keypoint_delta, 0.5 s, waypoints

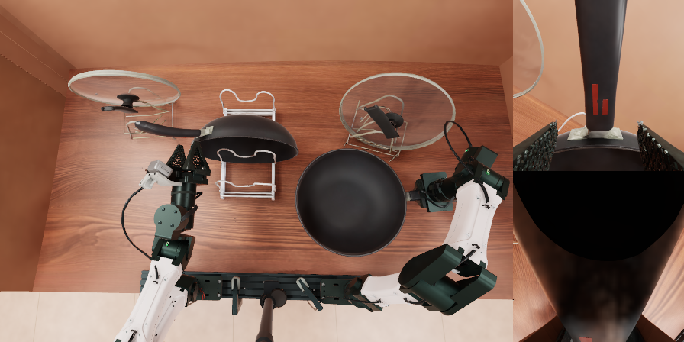R 421 892 121, -11 99 3, 9 4 -100, 29. L -201 706 215, 5 -6 100, 77 -63 -8, 65. Camera 1019, -5 98 22, 100 5 0

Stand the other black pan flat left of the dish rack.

R486507496462494464457491521 L501499500495503502502497500
